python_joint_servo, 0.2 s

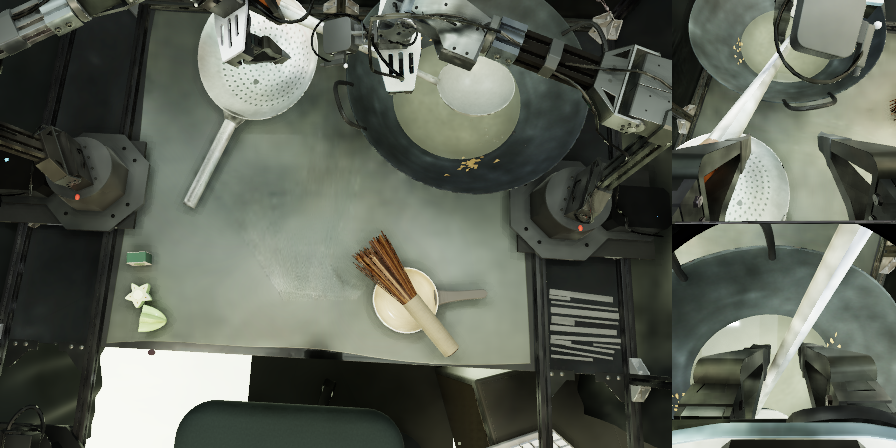R joints -19 6 -7 -13 86 -24, 178 -101 235, 24 3 -97, 96 11 24, 20. L joints 27 -14 8 -15 57 25, 163 80 310, 10 -66 -74, -99 -15 1, 54. Camera -284 -27 1012, 22 1 -98, 6 -100 1
right.servo_j([-0.328, 0.100, -0.124, -0.234, 1.499, -0.410])
right.gripper.move(0.020)
left.servo_j([0.466, -0.245, 0.143, -0.256, 0.997, 0.441])
left.gripper.move(0.054)

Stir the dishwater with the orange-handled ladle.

right.servo_j([-0.387, 0.012, 0.003, -0.171, 1.337, -0.384])
right.gripper.move(0.000)
left.servo_j([0.458, -0.243, 0.148, -0.262, 0.996, 0.443])
